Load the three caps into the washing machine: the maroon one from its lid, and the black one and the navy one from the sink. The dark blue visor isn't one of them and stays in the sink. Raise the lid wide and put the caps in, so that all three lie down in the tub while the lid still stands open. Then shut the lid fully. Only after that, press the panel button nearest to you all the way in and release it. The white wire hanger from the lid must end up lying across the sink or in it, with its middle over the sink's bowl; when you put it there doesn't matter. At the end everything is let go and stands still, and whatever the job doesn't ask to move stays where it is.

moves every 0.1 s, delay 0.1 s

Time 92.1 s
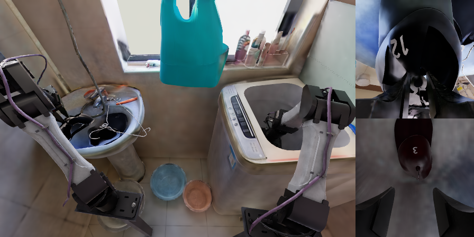C546 R618687364508595529597500475060 L369622364509598520581481556024

R499487506502501503500 L502498493
R499491505 L502498494
R499496503 L501498495
L500498497
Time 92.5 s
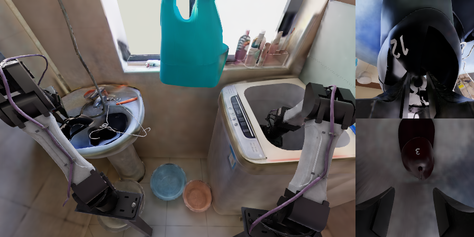C546 R618684365506595531596502474060 L369622363510598518581482555024

hold
L499498501
hold
hold
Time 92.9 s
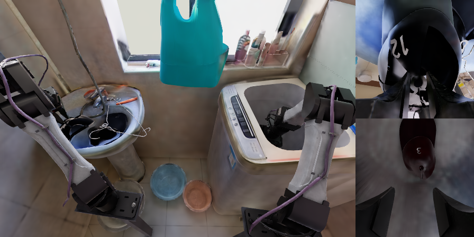C546 R617684365505595530596503474060 L370622362510598516581482556024

hold
L499499501
L499499501
L499499501
L499499501
L499499502
R500481499498501502500 L503484491499499499490
R499461499498501504500 L507469479497499499490
R498442499498502506500 L512454472498501499490
R497431499498503507500 L517442469
R495432495497503508500 L525437479507508503490
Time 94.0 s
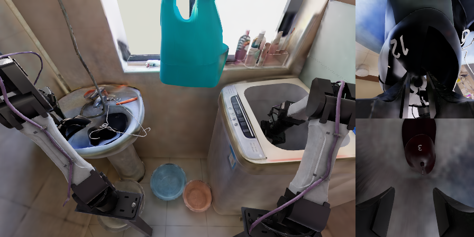C546 R618672366504595530596505473060 L371616356513598513579482558024

R490438488495503509500 L530439490515512506490
R485444481493503510500 L539447499521516505490
R484445478493503511500 L547457506523519503490
R484448479494503510500 L550471512523520500490
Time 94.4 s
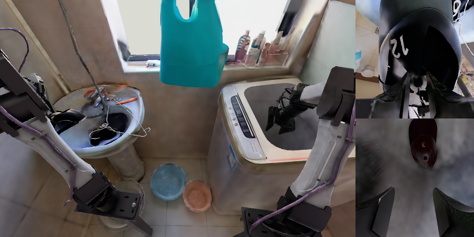C546 R618651367500595531595510470060 L378598348507598520584483552024

R485451481495503510500 L551481518523520498490
R486459482495502509500 L546487522522519498490
R484461483496502509500 L544489524523519498490
R483461482496502509500 L544490525524519498490
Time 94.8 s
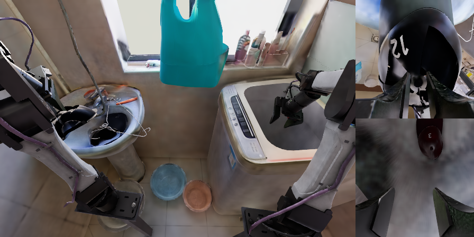C546 R615635364495595529593515468060 L393592345514595530589475538024

R484461482496502508500 L544491524524518498490
R481460483497502509500 L546491522524519498490
R477461482496502510500 L547492521524519497490
R474465481496502511500 L546493521524519497490
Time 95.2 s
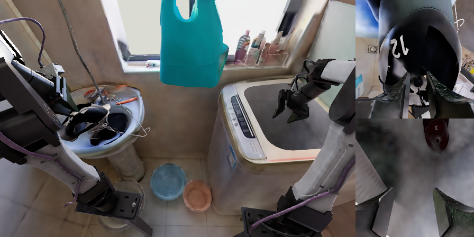C546 R612623361490595528592520466060 L406591344521590538592469523024

R467469482495501512500 L547495520524519496490
R460473481494500514500 L548495519524519495490
R459476483494500514500 L546495518524518495490
R452479484494499515500 L547495516524519495490
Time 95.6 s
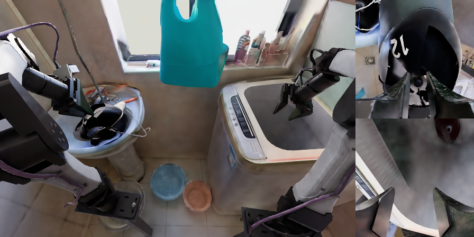C546 R606614357482595526589527463060 L419592343530585544593464507024

R448480485493499515500 L548495515524520494490
R450481485494499515500 L546495515524519494490
R449483485493498516500 L545495514524519493490
R448484484492499516500 L545496512524519493490
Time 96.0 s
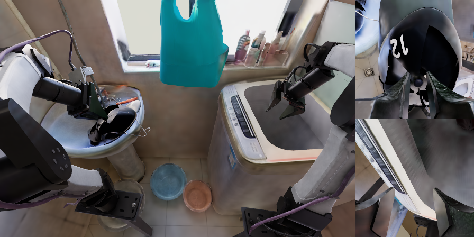C546 R593609355471593522586535463060 L432593340540579547591460490024

R450486484492499516500 L544495511524519493490
R448486483492498516500 L544495510524520492490
R447487482491498517500 L545495509524520491490
R449489481490499516500 L543495508523520491490
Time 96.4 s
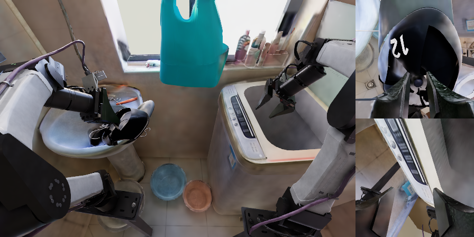C546 R581604353460590519582544464060 L443596338549572549587458474024

R448490479489499517500 L543496506522520490490
R447490478488499518500 L542496505522520490490
R450489479489499517500 L541497504522519490490
R449488479489498517500 L541497502522520489490
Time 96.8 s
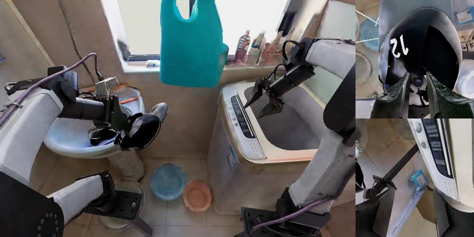C546 R567601350449585513577552463060 L453599334560565547580458457024

R448487479488498517500 L541496501522520488490
R451487479488498517500 L539495502521520488490
R451486478487498517500 L538495499520521487490
R453485478487498517500 L537495498520521487490
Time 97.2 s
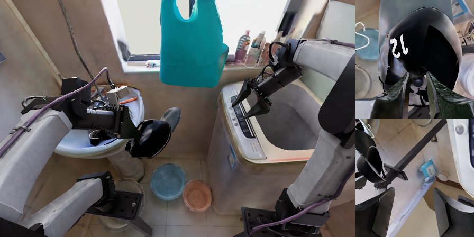C546 R554598348438579506571559462060 L462604330569558544571458443024

R455485479488498516500 L536495497520520487490
R466488482489499513500 L530490501518517489490
R471489483490500512500 L526488502518515489490
R475490484490500511500 L524487503517514489490
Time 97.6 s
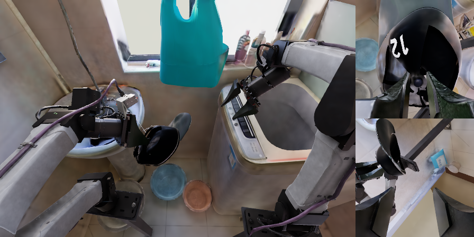C546 R543595345430571500566564460060 L469607327577551538561459432024

R475491484491499511500 L524490500516514489490
R476492486492498510500 L523488499515514490490
R479493487493499509500 L521487501514513490490
R482494489493499508500 L520486501514513491490
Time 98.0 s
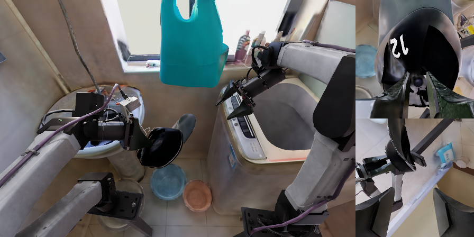C546 R537593343425567497561567458060 L472609326580547536556461427024

R484495489494499507500 L520487501513512491490
R484495491495499507500 L520487500513512491490
R484496491495499507500 L519488499513512490490
R486496491495499506500 L518487500512512491490
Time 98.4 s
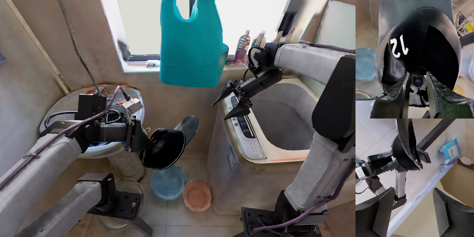C546 R534592342423564495559568456060 L473609325582546534553462424024

R489497493496499505500 L516486501512511491490
R492498494497499505500 L515484502512510492490
R493499494497499504500 L514484503512510492490
R493499494497499504500 L514486503511509492490
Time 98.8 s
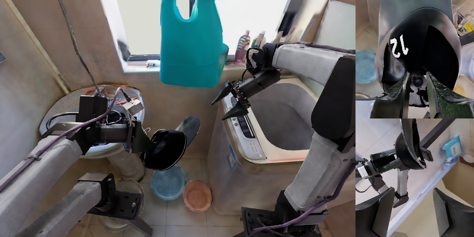C546 R533591341422562494558568455060 L474610324583544533551462423024

R494499494497499504500 L514486503511509492490
R494500495498499503500 L512486503511508493490
R496500496 L509486505509506494490
R498500498 L506488506508504495490
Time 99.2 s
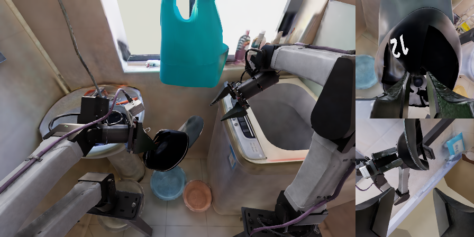C546 R531591340421560492557569454060 L477609324586540530546463419024

L504491506506503497490
L502494504505501498490
L501498503
hold
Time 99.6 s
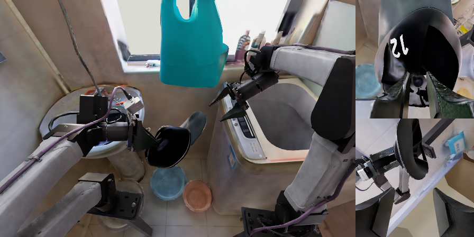C546 R531591340420559491556569454060 L478606325589535530542466416024

hold
hold
hold
hold
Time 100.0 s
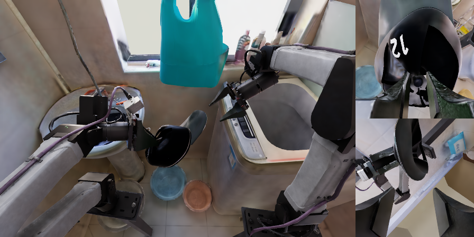C546 R531591340420559492556569455060 L478606325589534530541466415024

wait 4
R495500508502495500500
R490501515504490500500
R485501522505486501500
R484508523503483500500
R481519510499487500500
R479524498497491499500
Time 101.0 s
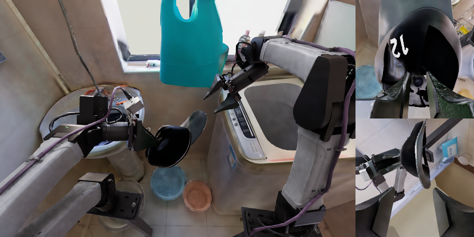C546 R526590348421560488560574468060 L478606325589534530541466415024

R479524490495495499500
R485520496497498499500
R488517501
R489514504
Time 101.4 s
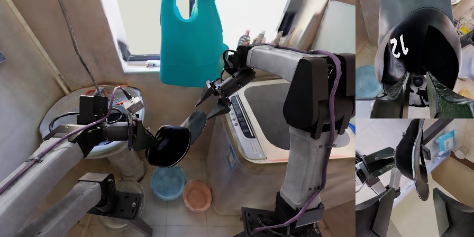C546 R520595345422560481562572470060 L478606325589534530542466416024

R488513502
R488509501
R490507501
R491506502
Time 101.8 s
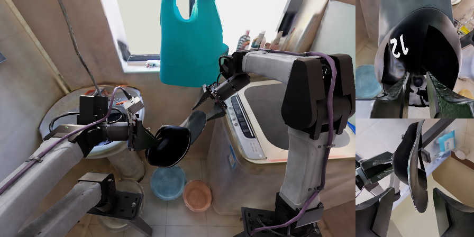C546 R517599345422560481562572469060 L478606325589535531542467416024

R492505501
R491504501
R493502501
R495501501501500500460
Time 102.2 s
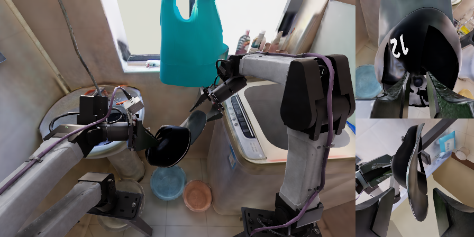C546 R515601345422560481562572468060 L478606325589535531542467416024

R498500501501500500460
R499500501501500500460
R499500500501500500479
R499500500501500500486
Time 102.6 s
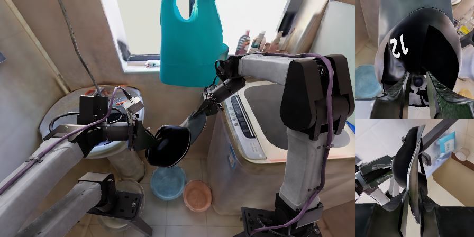C546 R514601345422560481562572469013 L478606325589535531542466416024

R499499500499500500490
R499499500499501500490
R499498500499501500491
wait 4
L500500500501501501537
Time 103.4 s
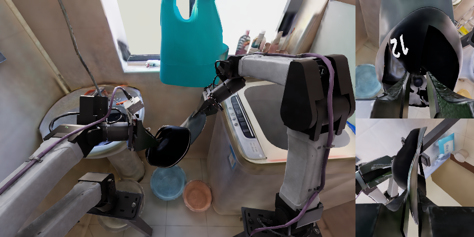C546 R514601345422560482562573471010 L478606325589535531542465416024

L500500500501501501537
L500499500500500500531
R499498500500499501493
R500498500501499502493
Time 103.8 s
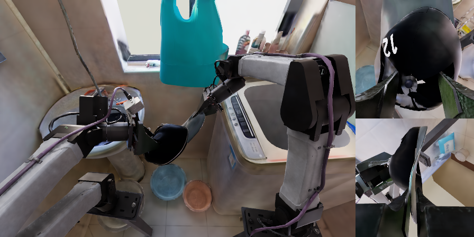C546 R514602345423561482563571468008 L478606325589534531542469415060

R500498500501498502493
hold
L485495499497498501491
L471491498496497502491
L460487497496497503494
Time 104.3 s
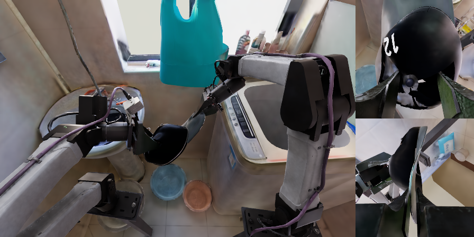C546 R514601345422561482563571468008 L476605326588536532544468416054

R511489500505501498493 L471492496496500503484
R523481499508503494493 L485497494497502502485
R532472497512505492493 L493500496498502503491
R529477498511505492493 L495497499
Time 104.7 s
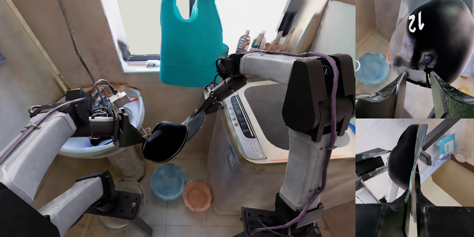C546 R515598345422560484562573471008 L466604328584542535550466421036

R532479500512505489493 L491497507500498503500
R534484501511505487493 L488500511498495505500
R538485503512506486493 L486502514497494506500
R543480505514508485493 L484502516497493507500
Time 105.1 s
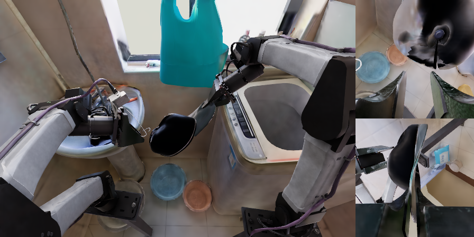C546 R523588345424565495564573476008 L465604328583544535551466421036

R544477505516508485493 L482501519497492507500
R541479505515507485493 L482501519497492507500
R542481505515507485493 L481501521497491508500
R543482506515508484493 L480502522497491508500
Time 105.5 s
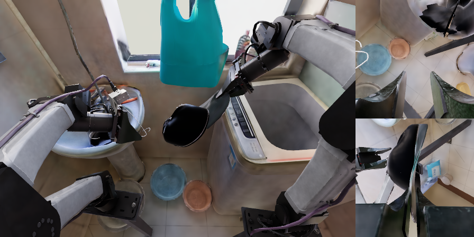C546 R534579346430571511568571482008 L461605331579550536556465425036

R541484506514508485493 L481502521498491508500
R543482507515508484493 L480501522498491508500
R545481508515508484493 L479502522498491508500
R543484508514508484493 L480501522498491507500
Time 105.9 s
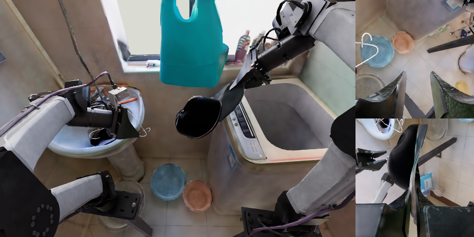C546 R544571347438574526573567486008 L458606335573556538563465430036

R545484508515509483493 L479502522498491508500
R547484508515509482493 L478502523499491508500
R545485509515509483493 L479501522499491508500
R548485511515509482493 L478501522499491508500
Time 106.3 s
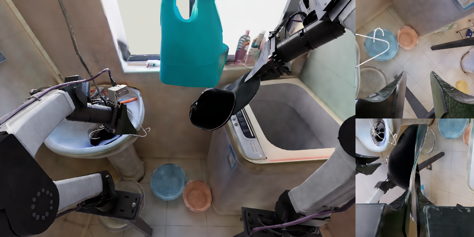C546 R555564348447575539578561488008 L454607339568562540569466436036

R551486512515509481493 L478501523499490508500
R549488513514509481493 L478501523499491508500
R552489513514509480493 L478502523499491508500
R554489513514509479493 L477502523498491508500
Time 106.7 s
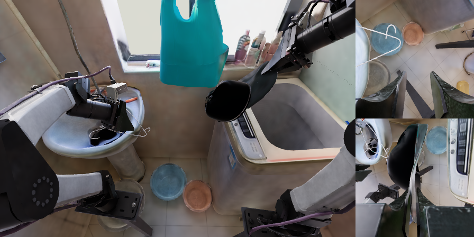C546 R566560349458575551583554490008 L450608343562567541574468441036

R555488515515509479493 L478502522499491508500
R558490517515509478493 L478502522499490508500
R560490519515509476493 L478502522499490508500
R562490522516509475493 L477502523499491508500
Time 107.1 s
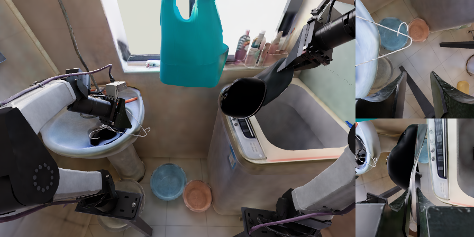C546 R578558350469575558588545488008 L446610347555572542579471447036

R565493524515509474493 L477501523499491508500
R566496526514509474494 L478502522499491509500
R567499526512509474493 L478502522499491509500
R554501522509508479493 L481501519500493507500
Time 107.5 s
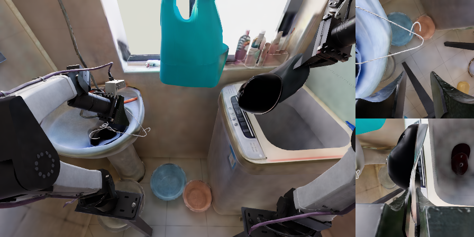C546 R591557353483573566594533487008 L442611351548576543584474453036

R552510523507507480493 L481501519500492507500
R553519525505507480493 L481501519500492507500
R558526527504507480493 L479502522500492508500
R551516524505507481493 L482501519500493507500
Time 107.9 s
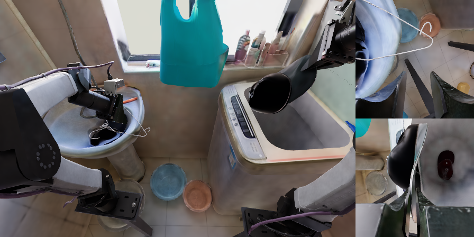C546 R600561355491573568596524486008 L439612354542579544588476458036

R547520526504506482493 L482501519500493507500
R544529527502505483493 L482501519500493507500
R544541528500506484493 L481502522500492508500
R541533524500506486493 L483502519501494507500
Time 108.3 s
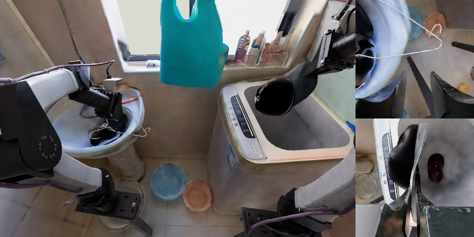C546 R606568358497573568598517487008 L435613357536582544591479464036

R539536524500506486493 L483502519500494507500
R537541523499505487493 L483501520500493508500
R535549523498505488493 L481502523500492508500
R532538521498505489493 L484502519501494507500
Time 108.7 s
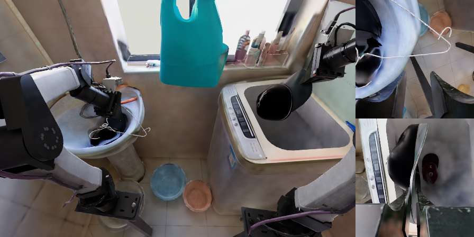C546 R610578362499575566598513486008 L432614360531585543593482468036

R530538521499504489493 L483502518500494507500
R529539521500503489493 L482502519500493508500
R529548520499503489493 L481502522500492508500
R529540518499504490493 L484502518500494507500
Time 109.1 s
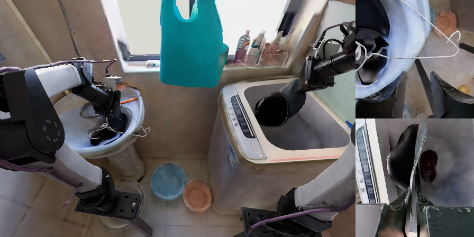C546 R612589364499578563598512487008 L430615363525587543595486473036

R528540518499504490493 L483502519500494507500
R528540518500503489493 L482502520500493508500
R527548518500502490493 L481503521500492509500
R526542515499503490493 L484503518500494508500
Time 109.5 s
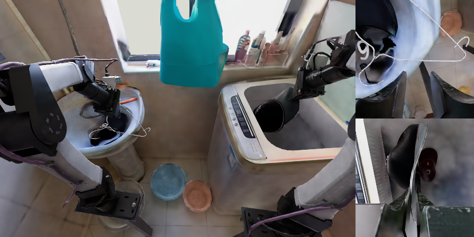C546 R613600366498580560599511488008 L427616366519589542597489478036

R525543515499502490493 L483503518500493508500
R525543515500502490493 L482503520500493508500
R524550516500502490493 L480504522500492508500
R523543513499502490493 L483503518501494507500
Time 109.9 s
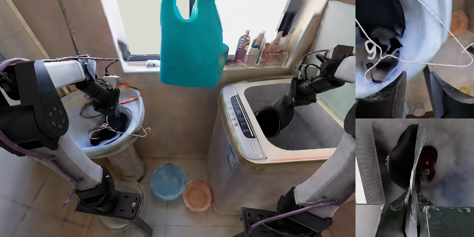C546 R614611368497582558599511490008 L424617368513590540598493483036

R522545512499502490493 L483503518501493508500
R522544513501501489493 L482503518501493508500
R522551514500501489493 L480504521500492509500
R521544512500501490493 L483504519500493508500
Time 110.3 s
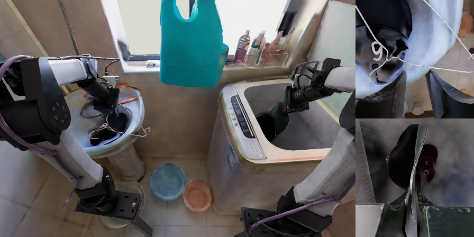C546 R615622369496583556599511492008 L422618371508591540599497487036

R520545512500501490493 L482504518500493508500
R520546512501501489493 L482504518500493508500
R521552513501501489493 L480505520500492509500
R519545510500501490493 L483504518501493508500
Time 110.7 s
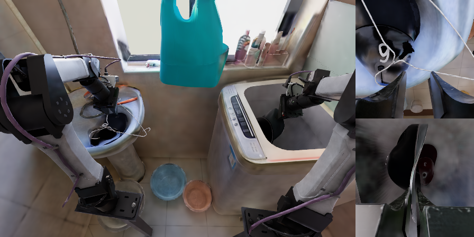C546 R616634371495584554599510494008 L419619374502592538600501492036

R518546509500501490493 L483505517501493508500
R519546510501501489493 L482504518500493509500
R519553511501500488493 L480505521500492509500
R517546507500501489493 L482504518500493508500
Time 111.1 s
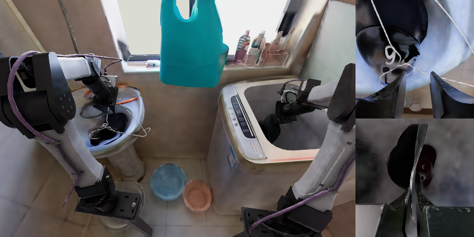C546 R618645373495584554600509496008 L416620377496593537600505497036

R516547506500501489494 L482505515500493508500
R517546508501501489493 L481506516500493509500
R518553510501500488493 L480507518500492510500
R517545507501501489493 L483506516500493509500
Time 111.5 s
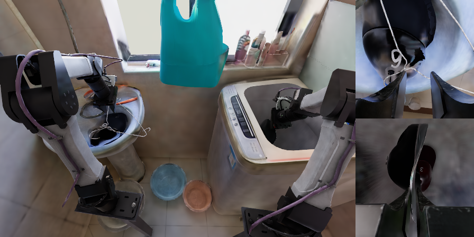C546 R618657374494585553600508498008 L413622379491593535600509502036

R517544508501501488493 L483506516500493509500
R520541512503501487493 L481505517500492509500
R521548514504500486494 L479506518500492510500
R520540511503501487493 L482506514500493508500
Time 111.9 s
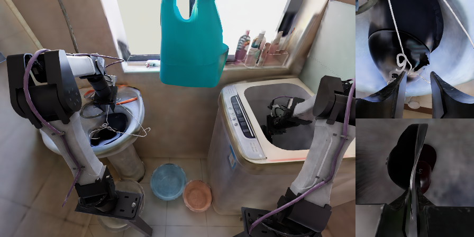C546 R618670375494585552600507500008 L411623382485593533599514506036

R520540511504501487493 L482507513499493509500
R521539514505501487493 L481506515500492509500
R523543517506500486493 L480507516500492510500
R520538512504501487493 L483507512499493509500
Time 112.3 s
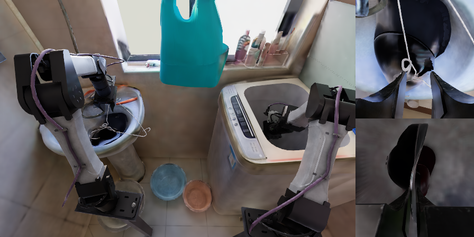C546 R619681376495585553600505502008 L408624385479593531598518511036

R519534508504501488493 L484506512499494508500
R519529508504501488493 L485505512500494508500
R519531506503501488493 L485505510499494508500
R517531502502502489493 L486506508499494507500
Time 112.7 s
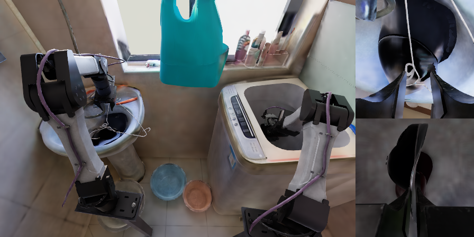C546 R621689379496583556600502504008 L406625387474592530596522515036

R516529499501502490493 L486506508499495507500
R515526497500502491493 L487506506499496506500
R515525496500503491494 L488505506499496506500
R514524496500503491493 L488505506499496506500
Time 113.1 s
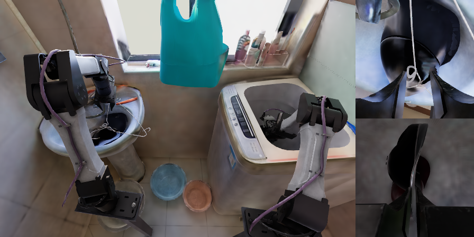C546 R622693381497582557600500506008 L405626388472591529596524517036

R514525495500503492493 L488505506499496506500
R514525495500503492493 L488505506499496506500
R514522495500503492493 L489505505499497506500
R513519495500503492493 L490504504499497505500
